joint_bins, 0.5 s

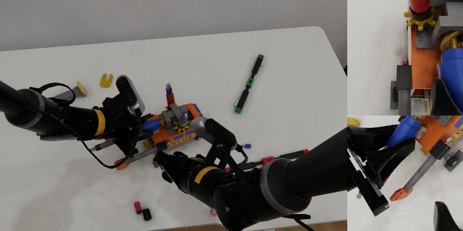R joints 63 115 -39 48 -30 42, 239 -1 153, 55 36 -75, -33 -73 -59, 27. L joints -20 130 -57 71 -34 -26, 357 53 105, 22 -66 -71, -94 -33 1, 26. Camera 19 24 718, 51 -6 -86, -11 -99 0

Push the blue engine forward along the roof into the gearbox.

128 128 128 128 128 128 67 126 130 126 126 129 128 37
